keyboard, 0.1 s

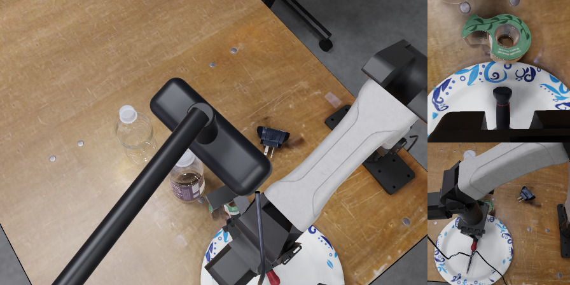R 90 787 109, -3 99 15, 88 -5 46, 14. Camera 821, 0 92 40, 100 0 0

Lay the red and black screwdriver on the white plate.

> f3 s1 x14
